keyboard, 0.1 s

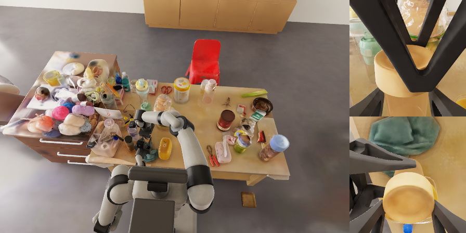R -146 1049 559, 0 100 -2, 25 1 97, 48. L -155 1090 558, 26 0 96, 96 1 -26, 45. Camera 1263, 2 83 56, 100 -2 0

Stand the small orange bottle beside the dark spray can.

R> f1 q7 x45 L> a1 w1 x45
